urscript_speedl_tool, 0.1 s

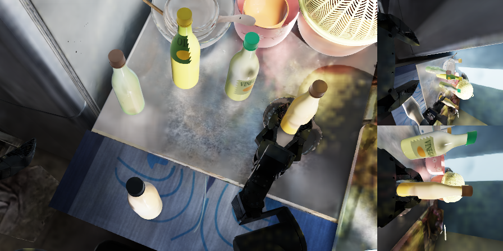R 249 791 314, 50 12 86, 86 0 -50, 42. L -297 618 231, 46 58 67, 82 0 -57, 108. Camera 850, 0 94 34, 100 0 0

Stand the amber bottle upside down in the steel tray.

speedl(in_tool([0.035, -0.005, -0.003, 0.00, 0.00, 0.00]), a=5) # right
rq_move(255) # right
speedl(in_tool([0.000, 0.000, 0.000, 0.00, 0.00, 0.00]), a=5) # left
rq_move(0) # left
